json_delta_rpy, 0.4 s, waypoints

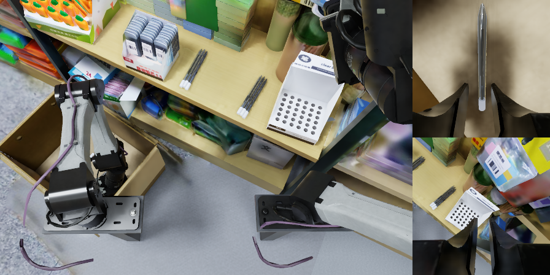R 177 -204 812, 90 0 -43, 17 -92 36, 15. L 155 292 26, -24 32 -92, 87 49 -6, 30. Camera -116 -5 1154, 39 -2 -92, -1 -100 1

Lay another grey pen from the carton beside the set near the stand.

{"right": {"position": {"x": -0.1, "y": 0.0, "z": 0.2}}, "left": {"position": {"x": -5.6, "y": 3.5, "z": -5.5}, "rotation": {"roll": 0.6, "pitch": 1.0, "yaw": 1.0}, "grip": 0.15}}
